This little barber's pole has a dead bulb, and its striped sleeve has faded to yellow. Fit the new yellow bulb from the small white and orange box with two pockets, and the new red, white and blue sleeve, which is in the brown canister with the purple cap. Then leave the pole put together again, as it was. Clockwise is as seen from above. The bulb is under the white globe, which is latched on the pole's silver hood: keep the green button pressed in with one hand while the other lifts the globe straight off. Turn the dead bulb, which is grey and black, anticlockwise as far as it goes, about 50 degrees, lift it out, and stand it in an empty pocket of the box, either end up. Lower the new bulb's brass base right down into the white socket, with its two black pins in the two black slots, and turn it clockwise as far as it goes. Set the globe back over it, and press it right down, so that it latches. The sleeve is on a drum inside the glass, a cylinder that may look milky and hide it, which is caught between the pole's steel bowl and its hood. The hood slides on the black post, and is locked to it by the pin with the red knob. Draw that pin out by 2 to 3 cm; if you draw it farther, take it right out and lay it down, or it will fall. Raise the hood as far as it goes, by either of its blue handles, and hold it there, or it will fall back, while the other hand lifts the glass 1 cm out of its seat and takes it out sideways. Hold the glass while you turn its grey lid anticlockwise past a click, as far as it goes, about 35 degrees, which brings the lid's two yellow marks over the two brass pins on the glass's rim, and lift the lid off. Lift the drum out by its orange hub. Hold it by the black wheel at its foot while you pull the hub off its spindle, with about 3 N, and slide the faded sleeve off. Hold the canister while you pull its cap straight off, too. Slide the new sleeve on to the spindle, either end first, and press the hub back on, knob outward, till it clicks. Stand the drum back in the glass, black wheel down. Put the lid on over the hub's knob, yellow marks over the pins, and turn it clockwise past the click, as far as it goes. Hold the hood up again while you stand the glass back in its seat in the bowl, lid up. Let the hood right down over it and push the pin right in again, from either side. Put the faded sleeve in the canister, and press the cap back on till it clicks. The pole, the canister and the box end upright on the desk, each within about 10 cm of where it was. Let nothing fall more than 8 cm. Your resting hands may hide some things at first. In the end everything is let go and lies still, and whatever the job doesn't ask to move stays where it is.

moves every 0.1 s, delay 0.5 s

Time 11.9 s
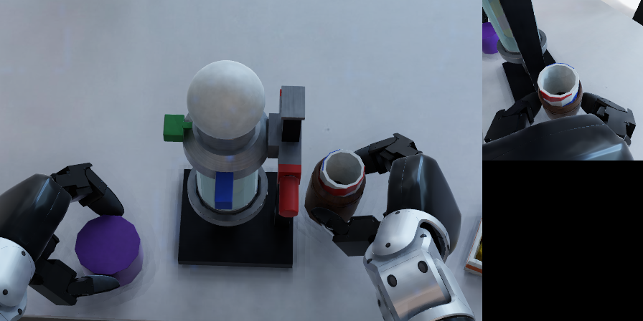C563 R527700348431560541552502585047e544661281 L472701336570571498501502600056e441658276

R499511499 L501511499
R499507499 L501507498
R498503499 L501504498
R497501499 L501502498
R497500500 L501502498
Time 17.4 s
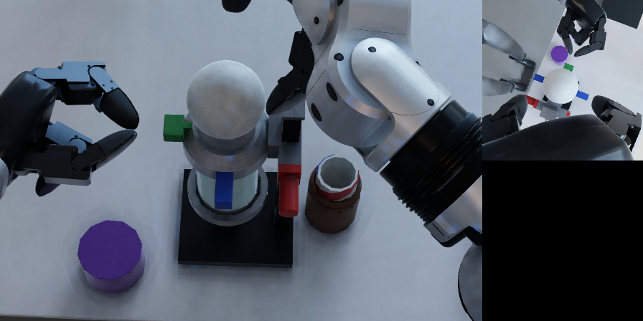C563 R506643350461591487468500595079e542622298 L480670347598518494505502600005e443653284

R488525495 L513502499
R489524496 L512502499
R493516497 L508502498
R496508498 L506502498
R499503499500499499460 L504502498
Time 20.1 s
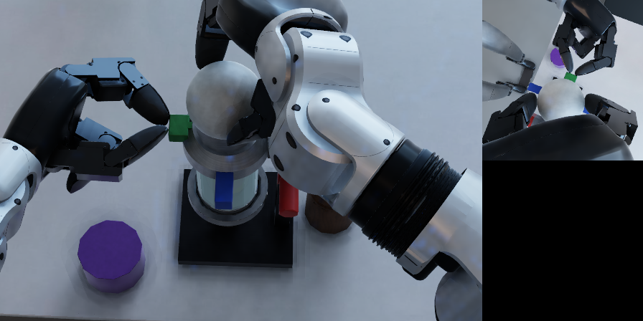C563 R501655348462591486468501595058e540629298 L486669348598518495505501600005e445654284

R500494501
R499494500
R500495500
R500496500
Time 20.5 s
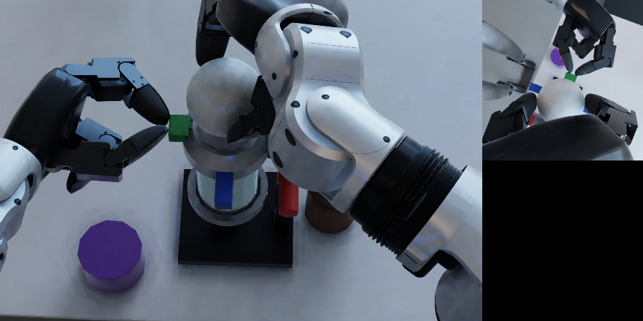C563 R501654348462591486468501595058e540628298 L486669348598518495505501600005e445654284

R499498500
hold
hold
hold
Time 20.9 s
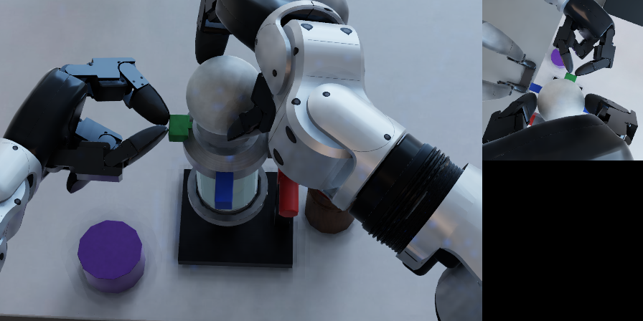C563 R501653348462591486468501595058e540627298 L486669348598518495505501600005e445654284

R500489500 L495501500
R500479500 L490501500
R500474500 L486501500
R502476501 L483500501
R504483502 L487494504502498499500
R504488502 L491491505503498499500
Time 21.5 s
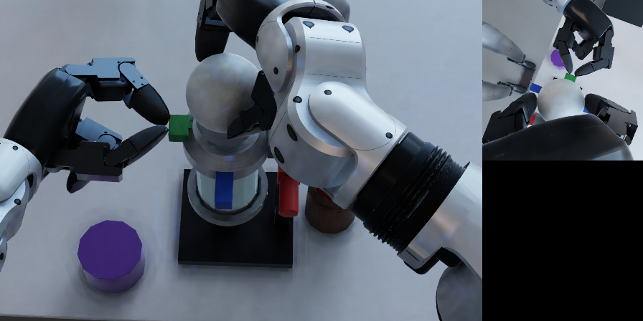C563 R501651348461591486468501595058e540626298 L486670348598518495505501600005e445654284

R506492502 L493492505503498499500
R508492502 L494491505504498499500
R520495500500506500490 L494491506504498499500
R531497498500510500490 L494491505503498499500
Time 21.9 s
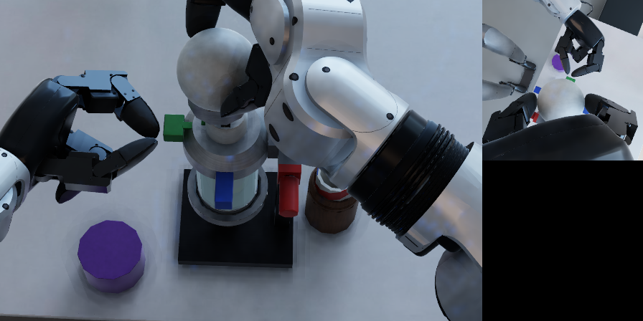C563 R499642347461591486466500594058e539621299 L483672346598518492507504600005e445654284

R546499494500514500490 L496493504502498500500
R555500492500516500490 L499494503
R557508490499519500490 L500495502
R557514490500521500490 L500498501
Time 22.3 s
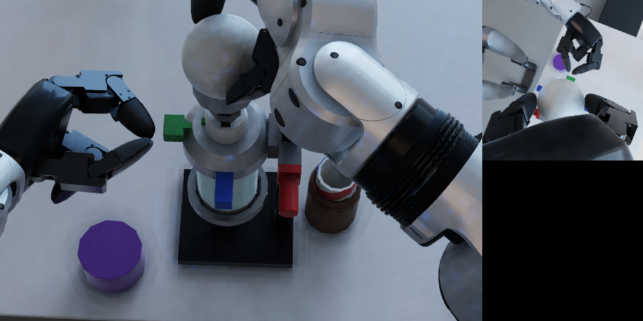C563 R502639347461591487468500595058e542619298 L482672347598518493507504600005e444654284

R544532491500521500490
R534543493501521500490
R522552495501520500490
R518552497503520500490
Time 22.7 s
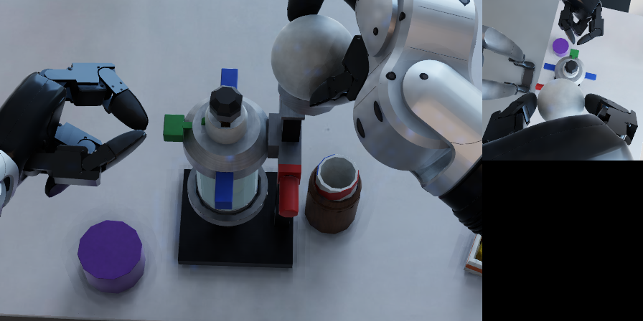C563 R522638345460591495488500599058e554621295 L481670348598518494505502600005e444654284

R514554498503519500490
R514554498503520499490
R516554499503520498490
R519556499502521498490
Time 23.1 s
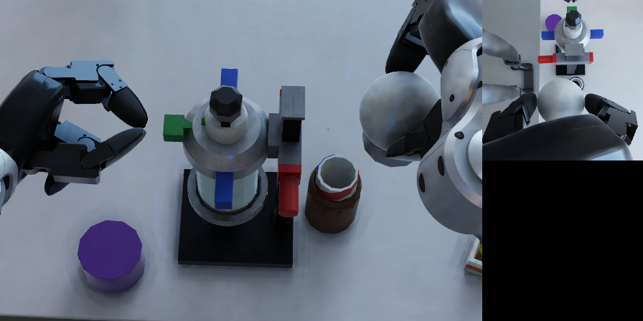C563 R535654340459591502513503599058e561631290 L481670348598518495505502600005e444654284

R518553499502518498490
R515549500502515497490
R512539501502509497490
R508533500501504497490
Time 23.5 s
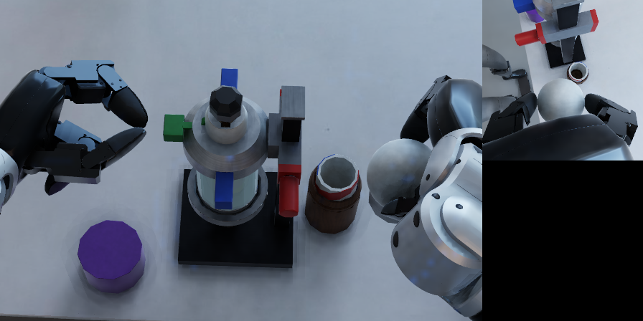C563 R537675338460591511534504594058e558647286 L481670348598518495505502600005e444654284

R506520500501501497490
R502511499
R502505498
R500504497
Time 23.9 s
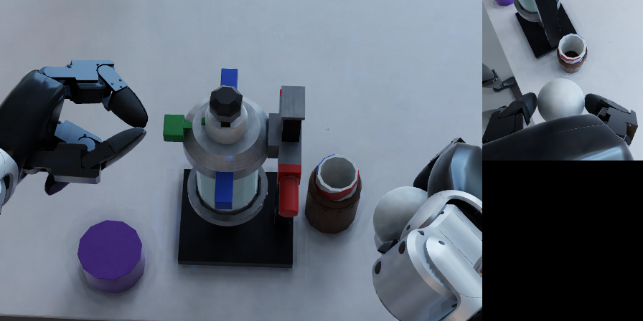C563 R540692337463591519551503586058e553658281 L481670348598518495505502600005e444654284

R500504497
R500504497
R500503497
R499502498
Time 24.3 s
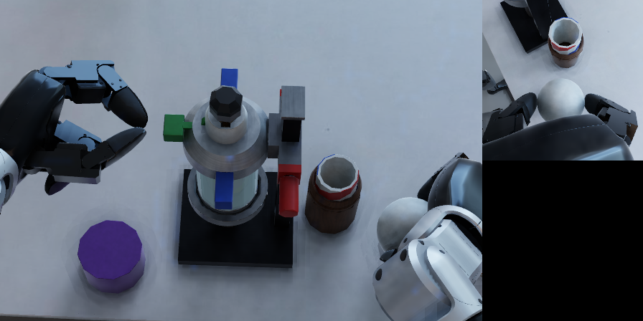C563 R542696338464591520552502585058e551660280 L481670348598518495505502600005e444654284

hold
hold
hold
R500505499502500500490
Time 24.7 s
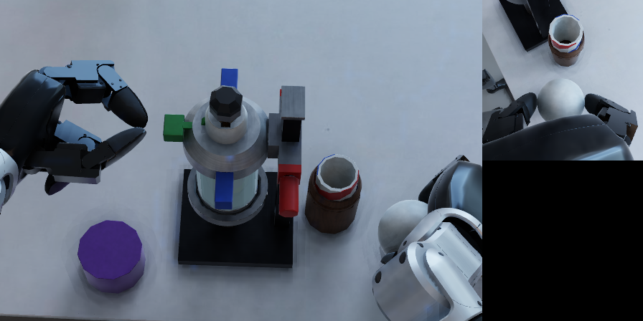C563 R542697337465592520552501585058e551660280 L481670348598518495505502600005e444654284

R500509498504500499490
R500510499504500499490
R501507501
R502504502
R502503501
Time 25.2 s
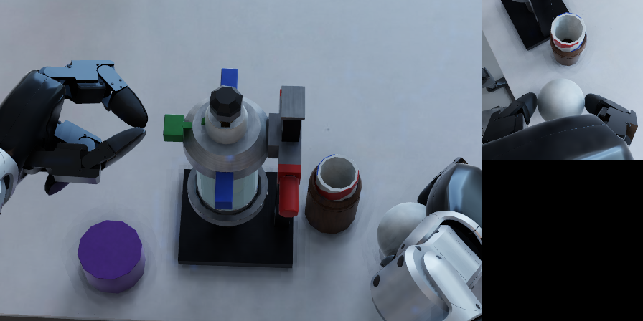C563 R542698337466592520551500586058e550661279 L481670348598518495505502600005e444654284

R502502500
R502502499
R502502499
R502502499
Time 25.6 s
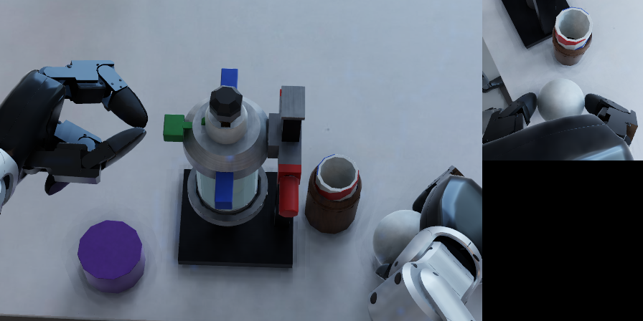C563 R541700337466591523551497586058e550662277 L481670348598518495505502600005e444654284

R502502499
R501502499
R501501499
R501501499
R501502498
R501501498
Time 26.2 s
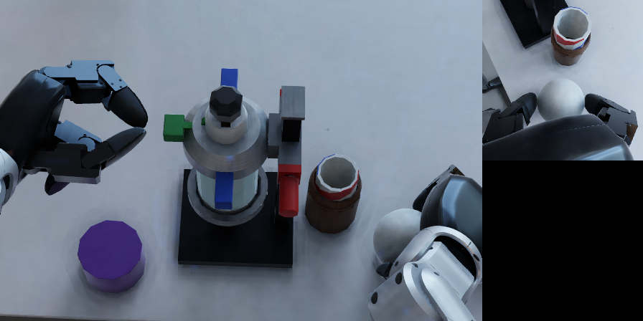C563 R541700337466591524551496586058e550662278 L481670348598518495505502600005e444654284

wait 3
R501501499499500500514
R500501499499500500509
R500501499499500500527
R500500500500500500525
R502488500501499501520
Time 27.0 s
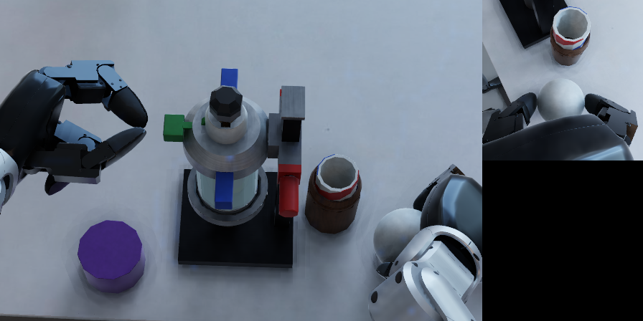C563 R541700337466591524551496586058e549662278 L481670348598518495505502600005e444654284

R505477498501500501514
R501459498501499501506
R494447499501498501500
R483439504501496501496
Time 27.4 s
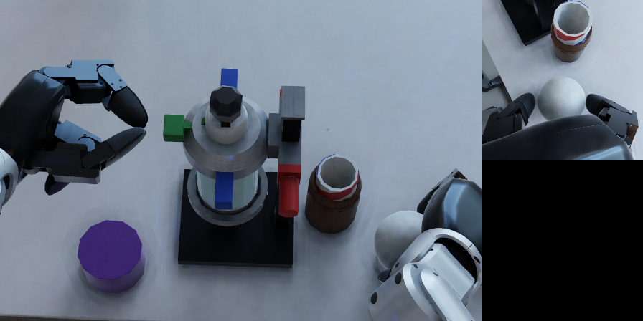C563 R542701336467592522552498586070e550662278 L481670348598518495505502600005e444654284

R475439505499495502500
R471440506499495502489
R478435511503497497491
R477430512503497497485
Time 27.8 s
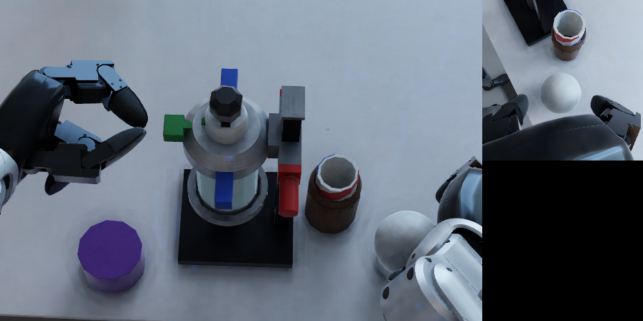C563 R543689336467592523551497586077e553659280 L481670348598518495505502600005e444654284

R475436510501496498489
R469446509500496500483
R463452509499495500487
R455479508498495500483e454487506
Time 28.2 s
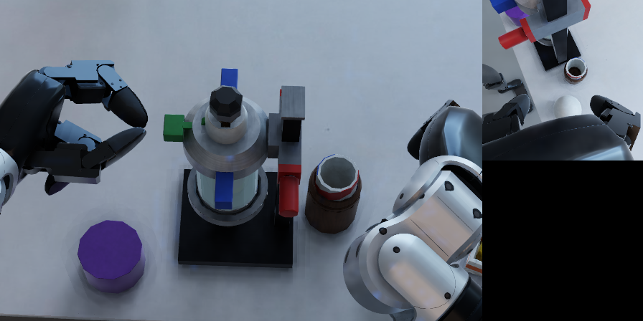C563 R533668339461590518544501590071e550650288 L481670348598518495505502600005e444654284

R451503507498496500488e447503497
R461515506499498501489
R475513507501500500493
R488506505
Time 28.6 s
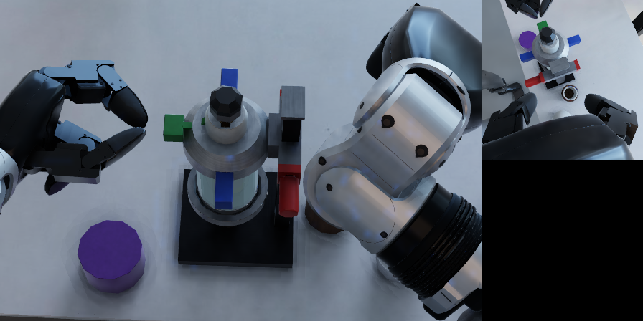C563 R522646343460590518537498593054e541638296 L481670348598518495505502600005e444654284

R493502502
R500498502
R498497500
R497497500
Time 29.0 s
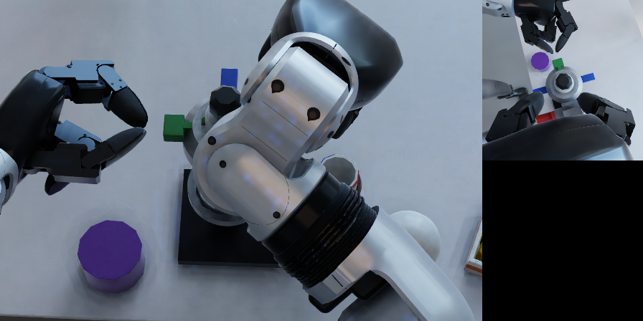C563 R506649345458590514533501595041e527637296 L481670348598518495505502600005e444654284

R497497500
R498497500
R499497500
R499498500
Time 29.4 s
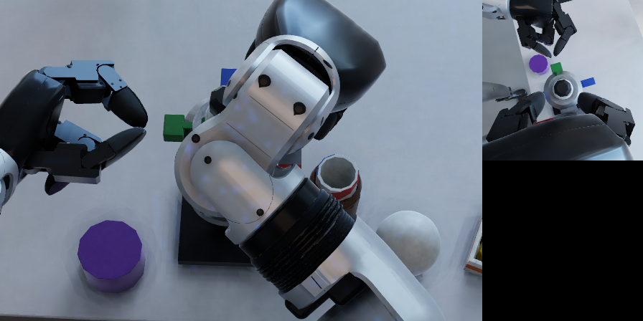C563 R505651345458590514533501594040e524637295 L481670348598518495505502600005e444654284

hold
hold
hold
hold
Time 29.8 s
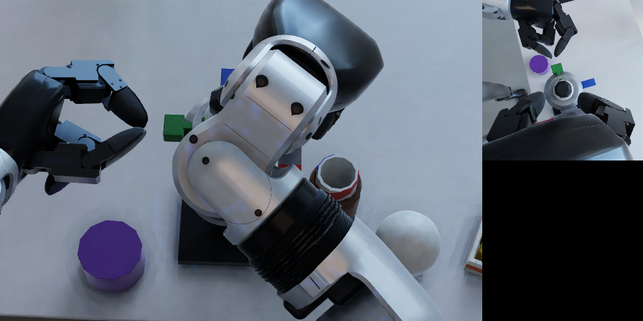C563 R505650345459590513532501595040e524637295 L481670348598518495505502600005e444654284

hold
R496507502
R492515503
R492522503
R493524503
R497516502
R499510500
R502506500498501500461
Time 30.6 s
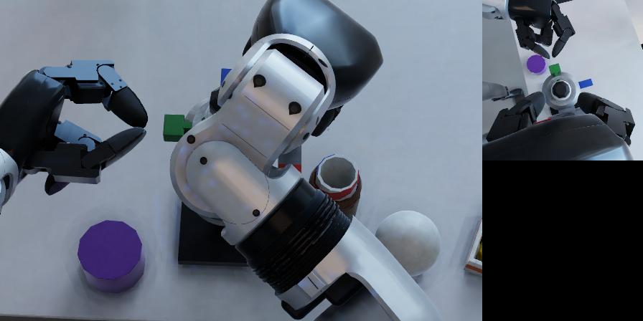C563 R503651346459590516532498595040e522638295 L481670348598518495505502600005e444654284

R501506499498500500461
R500505499498500500474
R500505498498500500480
R500505499498500500480
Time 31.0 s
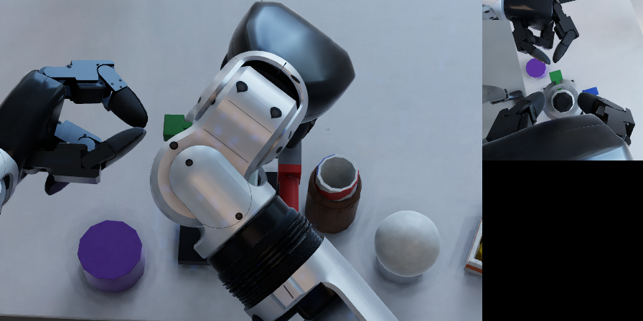C563 R501656347459590515532499595040e519639293 L481670348598518495505502600005e444654284

R500505499498500500480
R500505499
R500505498
R500505498
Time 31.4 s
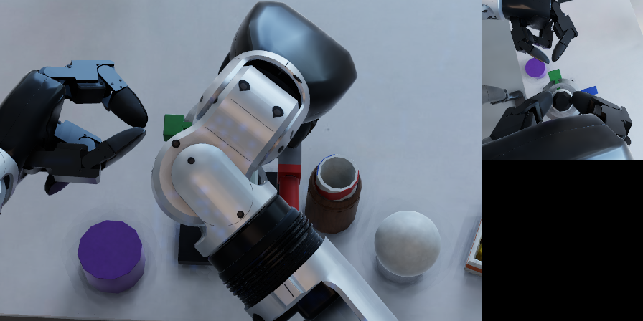C563 R501656347459590515533499595023e519639293 L481670348598518495505502600005e444654284

R500505498
R500505498
R500505498
R500505498
R500505499
R501504499498493500490
R501504499499486500490
R500504499499481500490
R500504499499480500490
R500504499499480500490
R500504499499480500490
